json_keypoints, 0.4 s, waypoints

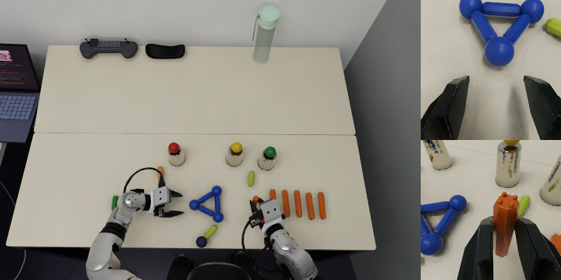R 259 -128 103, 84 35 -41, 37 -93 -4, 18. L 278 99 32, 5 -85 -53, -100 -8 4, 50. Camera 39 2 1020, 42 -1 -91, -4 -100 -1
{"right": {"points": [157.8, -169.8, 151.9, 251.8, -110.0, 103.4, 265.8, -145.2, 102.0]}, "left": {"points": [272.2, 200.6, 95.3, 243.1, 96.0, 33.4, 312.5, 101.4, 30.8]}}

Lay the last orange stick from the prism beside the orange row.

{"right": {"points": [192.7, -170.6, 159.2, 275.2, -149.5, 72.9, 276.0, -183.9, 72.1]}, "left": {"points": [260.0, 204.5, 134.4, 277.2, 103.8, 63.9, 330.5, 137.4, 57.4]}}
